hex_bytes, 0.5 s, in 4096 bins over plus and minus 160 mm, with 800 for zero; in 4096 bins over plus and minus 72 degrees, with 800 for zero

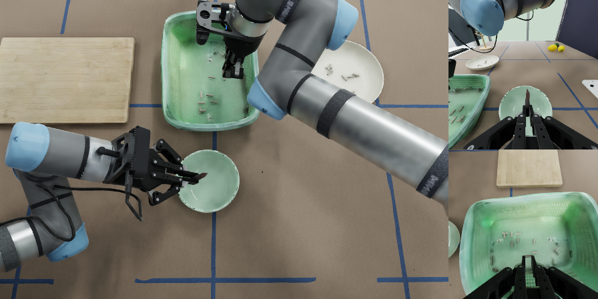R 16 724 462, -21 98 0, 1 0 100, 16. L -59 717 204, 82 57 -1, -1 0 -100, 11. Camera 796, 1 94 35, 100 -1 0

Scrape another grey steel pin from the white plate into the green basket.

8058017FE800800800F74800800800800800800FF4
